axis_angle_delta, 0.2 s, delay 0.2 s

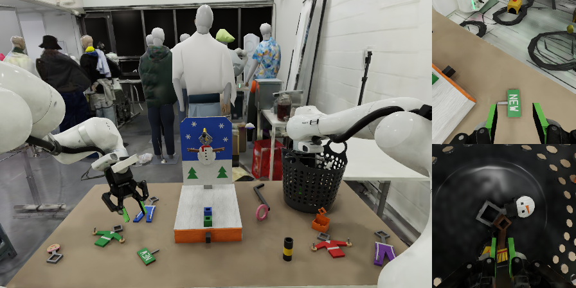R 668 -355 47, -19 -1 -98, -85 51 16, 17. L 381 249 137, -54 -47 -70, -66 75 1, 48. Camera -309 -14 611, 94 1 -34, 1 -100 -2

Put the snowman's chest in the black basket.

right position: -0.2 0.1 8.2; rotation: 0.07 -1.00 0.07 4.4; gripper: 2.8
left position: 0.0 0.0 0.0; gripper: 4.7
